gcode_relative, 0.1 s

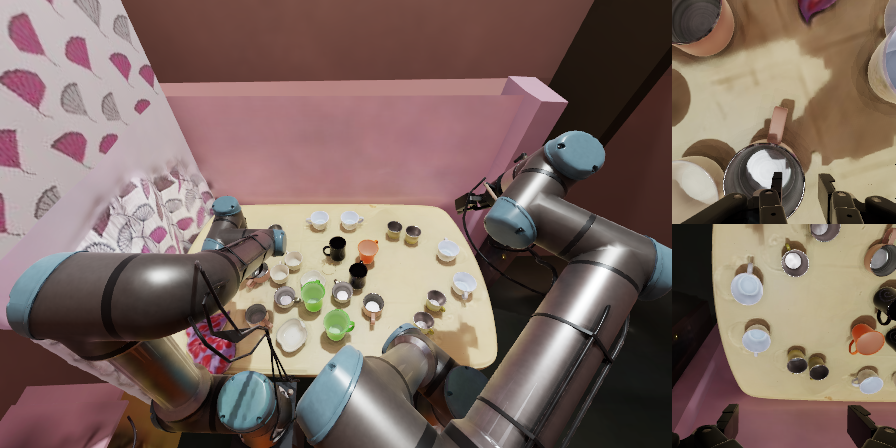R 376 -318 416, 48 1 -88, 0 100 1, 88. L 456 364 61, 0 0 -100, 33 95 0, 33. Camera -129 47 932, 67 0 -74, -1 -100 -1

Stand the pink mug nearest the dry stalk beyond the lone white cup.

T2 G91 G1 X0.0 Y-0.1 Z-3.9 A0.0 B0.0 C0.0 S33.0
